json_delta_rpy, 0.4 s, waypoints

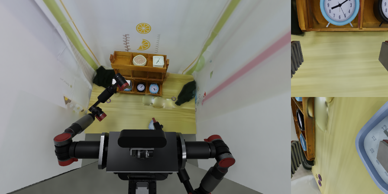R 201 -90 82, 78 25 -57, -54 -16 -82, 69. L 474 160 184, 16 -2 -99, -9 -100 0, 70. Camera 28 -3 1267, 32 -1 -95, 0 -100 1

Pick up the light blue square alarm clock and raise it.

{"right": {"position": {"x": -26.4, "y": -6.3, "z": -1.5}, "rotation": {"roll": -0.3, "pitch": 0.9, "yaw": -0.3}, "grip": 1.00}, "left": {"position": {"x": -0.2, "y": 0.0, "z": -0.2}}}
